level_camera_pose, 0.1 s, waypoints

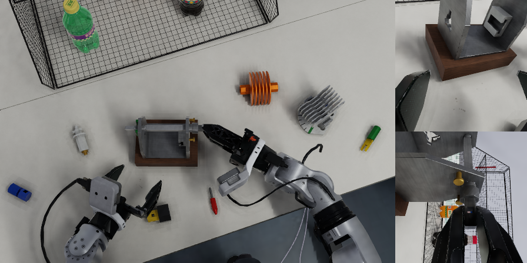R 18 807 271, -87 0 50, -1 -100 -1, 10. L -112 866 195, 47 32 82, 88 -23 -42, 82. Camera 917, 0 95 31, 100 0 0
R504702318413500550499400499010 L472717299547532582588477458082

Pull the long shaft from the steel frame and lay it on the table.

R508702318413500550500400500000
